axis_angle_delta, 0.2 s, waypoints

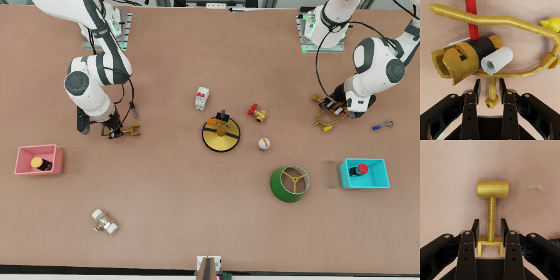R 494 -367 42, 1 0 -100, -99 -17 -1, 34. L 348 486 22, -19 -18 -96, 70 -71 0, 34. Camera 889 6 1027, -34 -1 -94, -1 100 0

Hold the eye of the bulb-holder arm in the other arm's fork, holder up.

right position: 0.0 0.0 0.0; gripper: 3.4
left position: 0.2 -0.5 -1.4; rotation: -0.43 -0.06 0.90 1.4; gripper: 3.4
